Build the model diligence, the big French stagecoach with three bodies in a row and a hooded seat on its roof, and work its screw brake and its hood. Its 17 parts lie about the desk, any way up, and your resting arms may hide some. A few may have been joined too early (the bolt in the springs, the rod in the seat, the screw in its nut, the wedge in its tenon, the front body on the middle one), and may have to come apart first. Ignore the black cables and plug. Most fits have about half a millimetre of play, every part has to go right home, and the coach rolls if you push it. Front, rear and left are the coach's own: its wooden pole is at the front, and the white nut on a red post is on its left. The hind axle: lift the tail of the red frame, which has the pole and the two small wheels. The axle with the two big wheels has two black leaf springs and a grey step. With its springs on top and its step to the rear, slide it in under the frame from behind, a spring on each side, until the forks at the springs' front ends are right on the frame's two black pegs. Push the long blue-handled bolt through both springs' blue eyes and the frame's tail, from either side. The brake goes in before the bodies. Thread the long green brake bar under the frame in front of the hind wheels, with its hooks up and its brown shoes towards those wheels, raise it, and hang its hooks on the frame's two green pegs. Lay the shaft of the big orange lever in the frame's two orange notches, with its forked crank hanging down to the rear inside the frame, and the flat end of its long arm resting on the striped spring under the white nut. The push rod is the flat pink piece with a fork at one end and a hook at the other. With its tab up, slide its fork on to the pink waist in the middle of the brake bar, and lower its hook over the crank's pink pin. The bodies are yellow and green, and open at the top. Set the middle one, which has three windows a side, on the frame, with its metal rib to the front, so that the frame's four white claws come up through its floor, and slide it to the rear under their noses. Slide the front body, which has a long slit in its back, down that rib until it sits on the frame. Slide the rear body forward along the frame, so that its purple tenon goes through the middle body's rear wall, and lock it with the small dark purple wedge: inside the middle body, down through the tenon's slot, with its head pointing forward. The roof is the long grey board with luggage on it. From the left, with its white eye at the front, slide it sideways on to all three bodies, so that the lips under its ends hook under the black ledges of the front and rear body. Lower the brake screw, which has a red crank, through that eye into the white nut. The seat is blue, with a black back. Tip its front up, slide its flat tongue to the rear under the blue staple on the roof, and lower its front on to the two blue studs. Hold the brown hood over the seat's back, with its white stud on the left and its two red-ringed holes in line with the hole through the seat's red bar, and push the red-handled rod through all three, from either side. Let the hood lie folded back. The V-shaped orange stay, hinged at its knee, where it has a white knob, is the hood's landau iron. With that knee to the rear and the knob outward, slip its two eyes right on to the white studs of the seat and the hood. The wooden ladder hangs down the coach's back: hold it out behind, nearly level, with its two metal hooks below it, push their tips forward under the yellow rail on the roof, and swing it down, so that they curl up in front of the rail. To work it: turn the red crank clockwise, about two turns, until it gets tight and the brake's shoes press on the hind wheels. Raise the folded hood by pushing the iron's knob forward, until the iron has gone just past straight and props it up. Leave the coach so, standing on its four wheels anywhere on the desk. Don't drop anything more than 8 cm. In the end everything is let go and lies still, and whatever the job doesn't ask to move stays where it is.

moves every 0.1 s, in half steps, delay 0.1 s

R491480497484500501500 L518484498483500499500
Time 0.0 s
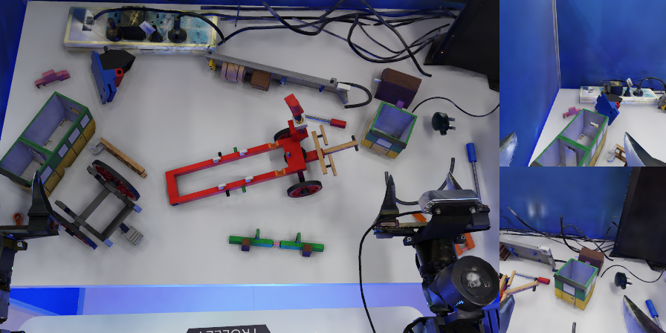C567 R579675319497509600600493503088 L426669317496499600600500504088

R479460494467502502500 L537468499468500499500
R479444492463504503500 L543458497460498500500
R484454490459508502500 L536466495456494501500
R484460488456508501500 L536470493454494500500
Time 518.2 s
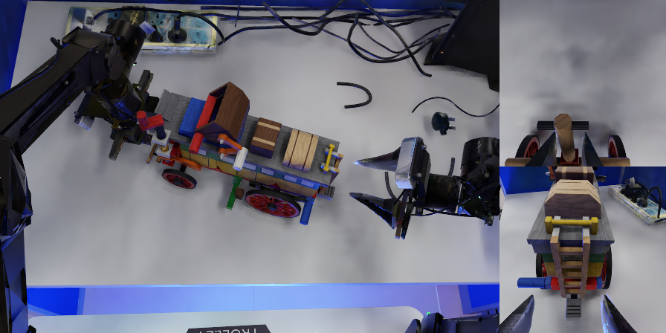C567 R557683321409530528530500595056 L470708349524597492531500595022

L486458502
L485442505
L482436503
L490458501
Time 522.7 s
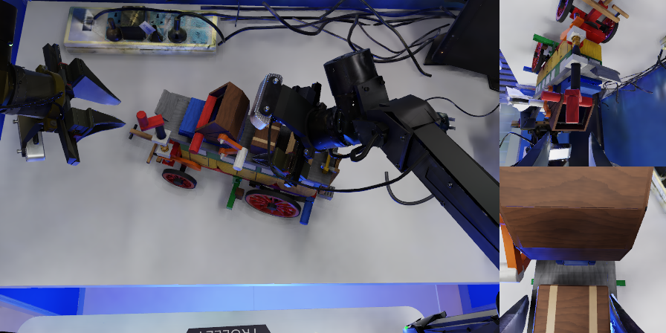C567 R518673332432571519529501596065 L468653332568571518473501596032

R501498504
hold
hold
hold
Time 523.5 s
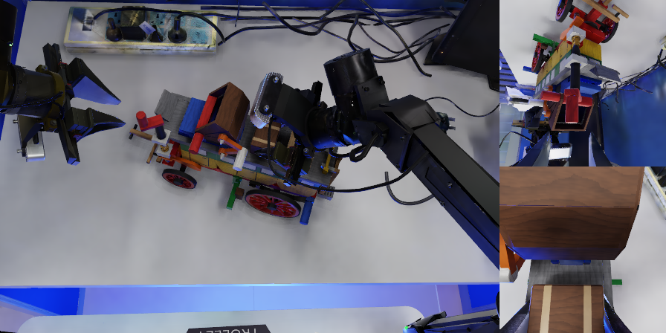C567 R518673333432571520529501596050 L468653332568571518473501596032

R500500500500500500460
R500500500500500500460
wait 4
L509512503
L518522505
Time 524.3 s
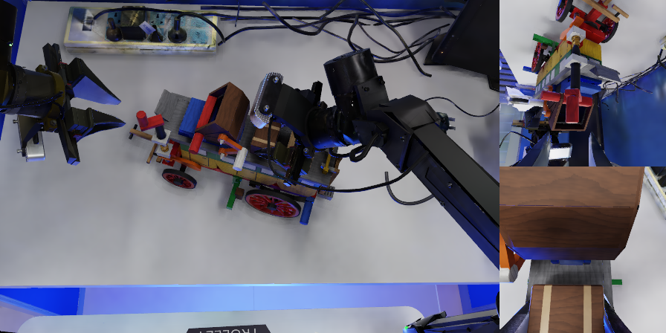C567 R518673333432571520529501596050 L469653332568571518473500596032

L523526505
L519522507
L513520507
L506514505
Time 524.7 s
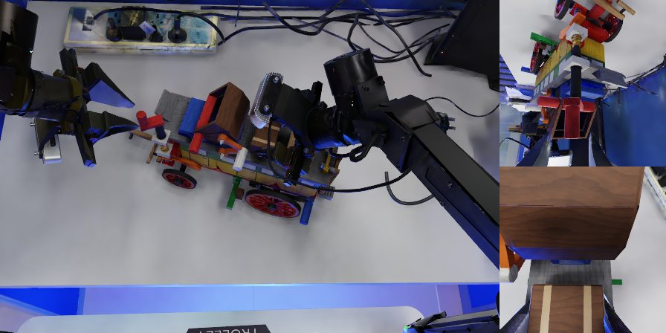C567 R518673333432571520529501596050 L473657333569571518474501597032

L504512505
L506514505
L508518504
L508518504
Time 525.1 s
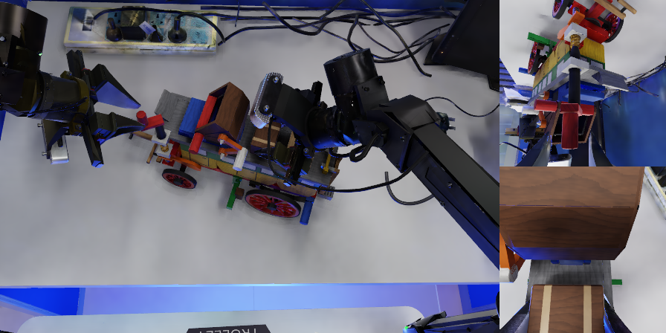C567 R518673333432571520529501596050 L475659334569571518474501597032

L508516504
L503512503
L499508503
L496506501
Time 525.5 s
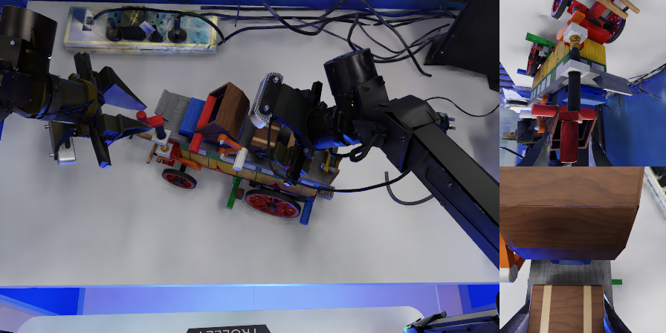C567 R518673333432571520529501596050 L476660334569571518474501597032

L496506501
L498506501
hold
hold
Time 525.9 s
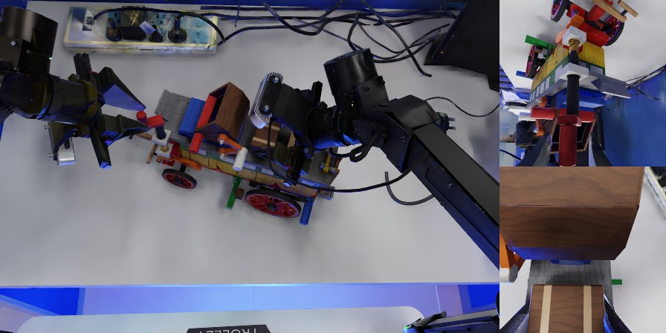C567 R518673333432571520529501596050 L476661334568571518473501596032

hold
hold
L500500500502500499468
L500500500500500500468
L500498500500500500483
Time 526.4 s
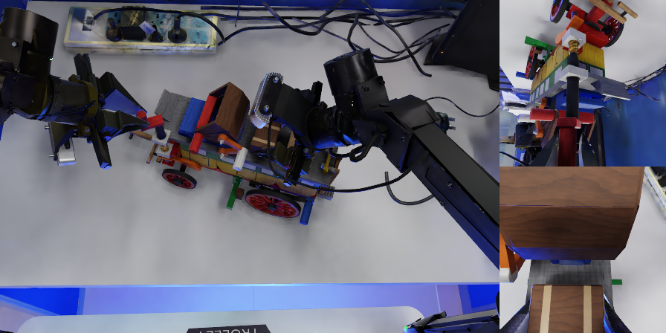C567 R518673333432571520529501596050 L476661334567571518473500596013

L499496498500500500488
L499496498500500500488
L499498498500500500488
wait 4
L502500508
L503502518
L505502523
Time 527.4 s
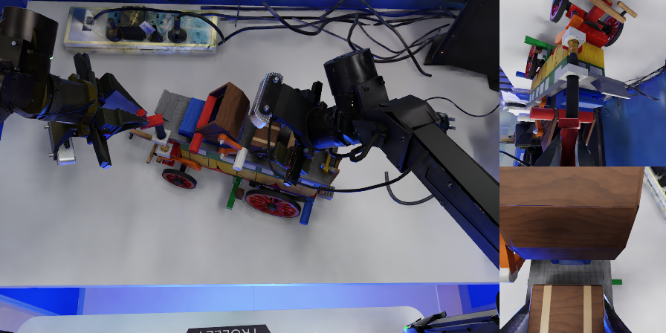C567 R519673333432571520529501596050 L476661335567572518473501596013

L510504526
L515502522
L521502521
L525502513
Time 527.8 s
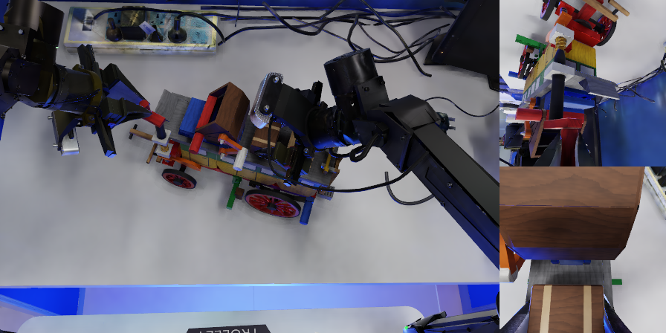C567 R519673333432571520529501596050 L477661339566572519472500596013

L528502510
L528502504
L529502499
L525504492
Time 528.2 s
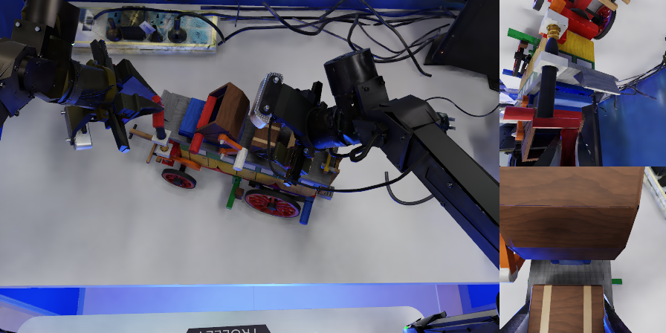C567 R519673333432571520529501596050 L482661340567572519473499596013

L524506488
L517506486
L514504483
L507502483
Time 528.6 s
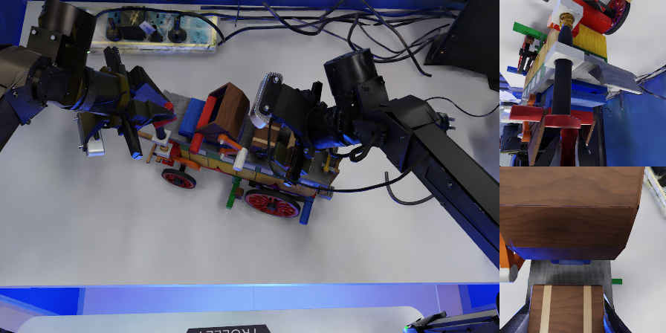C567 R519673333432571520529501596050 L485662337567572518474501596013

L505502482
L498504482
L497504482
L493504483
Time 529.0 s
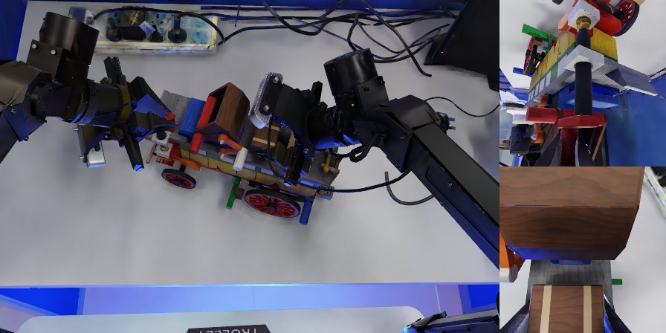C567 R519673333432571520529501596050 L485663333567572518473500596013

L489504485
L483504486
L482504489
L481504493
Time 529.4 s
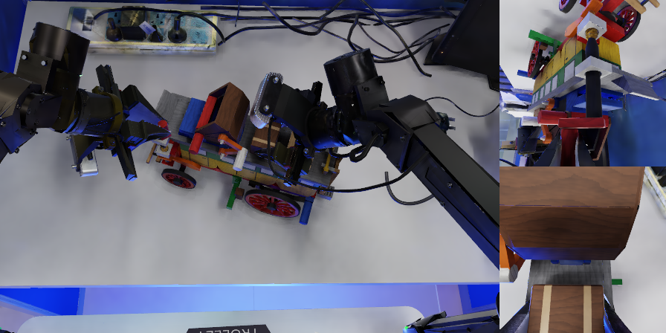C567 R519673333432571520529501596050 L482663331567572519472500596013

L480504498
L480504502
L481504506
L485504511
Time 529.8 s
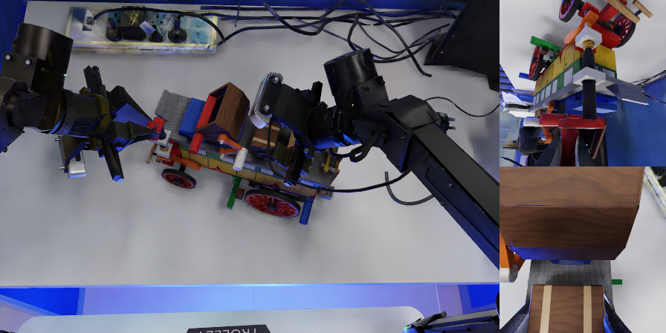C567 R518673333432571520529501596050 L478663331567572519472500596013

L486504517
L491504519
L497502518
L500502515
